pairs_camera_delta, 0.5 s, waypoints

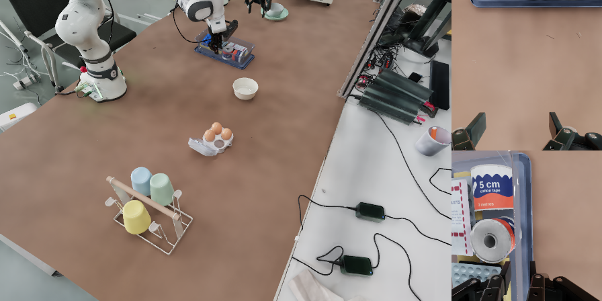R -41 -526 1354, 6 43 90, -49 80 -35, 28. L 171 -760 1445, -5 58 81, -87 -42 25, 80. Camera 848, 4 -59 -81

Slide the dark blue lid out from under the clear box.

R: position x=+0 y=+0 z=-1 rotation rx=+0.0 ry=+0.1 rz=+0.1 grip=-28 | L: position x=+0 y=+0 z=+0 grip=-1
